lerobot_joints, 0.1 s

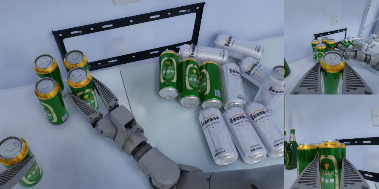R joints -39 -6 -118 -54 57 53 -28, 531 256 109, 66 74 11, 75 -66 0, 70. L joints 155 0 -52 -146 -32 14 -48, 283 345 187, 86 -32 -40, -34 -94 2, 70. Camera 24 36 826, 57 6 -82, 10 -100 0
{"right_j1.pos": -38.9, "right_j2.pos": -6.2, "right_j3.pos": -118.1, "right_j4.pos": -54.2, "right_j5.pos": 56.9, "right_j6.pos": 52.9, "right_j7.pos": -27.6, "right_grip.pos": 58, "left_j1.pos": 155.1, "left_j2.pos": 0.3, "left_j3.pos": -52.0, "left_j4.pos": -145.9, "left_j5.pos": -31.9, "left_j6.pos": 14.3, "left_j7.pos": -47.7, "left_grip.pos": 59}

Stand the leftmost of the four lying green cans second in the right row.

{"right_j1.pos": -40.1, "right_j2.pos": -5.3, "right_j3.pos": -117.5, "right_j4.pos": -52.3, "right_j5.pos": 57.6, "right_j6.pos": 53.5, "right_j7.pos": -26.7, "right_grip.pos": 69, "left_j1.pos": 155.1, "left_j2.pos": 0.3, "left_j3.pos": -52.0, "left_j4.pos": -145.9, "left_j5.pos": -31.9, "left_j6.pos": 14.3, "left_j7.pos": -47.7, "left_grip.pos": 25}
